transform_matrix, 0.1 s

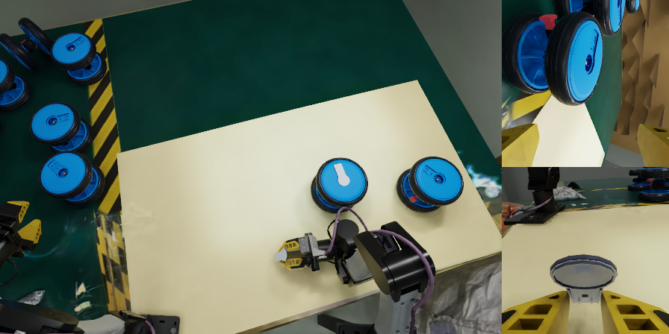R 200 -58 42, -18 98 -8, 98 17 -4, 22. L 254 574 175, 89 -16 -43, 43 -6 90, 68. Camera 109 26 956, 35 2 -93, 5 -100 0
right matrix: 0.024 0.984 -0.177 0.200 0.083 0.175 0.981 -0.058 0.996 -0.039 -0.078 0.042; gripper: 0.022
left matrix: 0.164 0.428 0.889 0.254 0.986 -0.056 -0.155 0.574 -0.017 0.902 -0.431 0.175; gripper: 0.068

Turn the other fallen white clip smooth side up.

right matrix: 0.011 0.984 -0.177 0.201 0.079 0.175 0.981 -0.058 0.997 -0.025 -0.076 0.045; gripper: 0.017
left matrix: 0.164 0.429 0.888 0.254 0.986 -0.056 -0.155 0.574 -0.017 0.902 -0.432 0.175; gripper: 0.069
